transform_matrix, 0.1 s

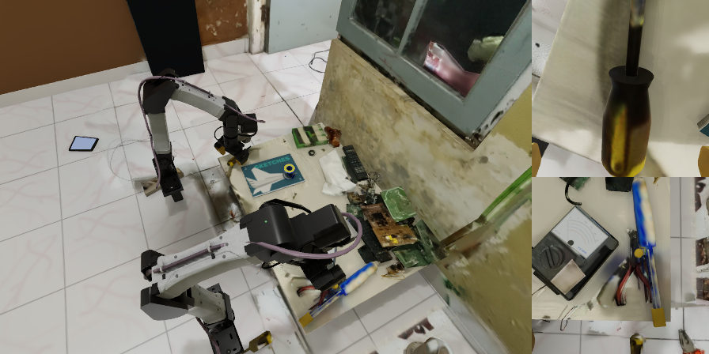R 276 -349 316, 50 1 -86, 2 -100 1, 94. L 269 247 39, -7 1 -100, 47 -88 -4, 83. Camera 55 -517 938, 26 54 -80, 90 -44 0
right matrix: 0.864 0.023 0.502 0.276 0.023 -1.000 0.007 -0.349 0.502 0.006 -0.865 0.316; gripper: 0.094
left matrix: 0.879 0.471 -0.067 0.269 0.473 -0.881 0.013 0.247 -0.053 -0.043 -0.998 0.039; gripper: 0.083

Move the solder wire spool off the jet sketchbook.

right matrix: 0.864 0.023 0.503 0.276 0.023 -1.000 0.007 -0.349 0.503 0.006 -0.864 0.316
left matrix: 0.921 0.390 0.024 0.302 0.390 -0.921 0.007 0.220 0.025 0.003 -1.000 0.071; gripper: 0.084
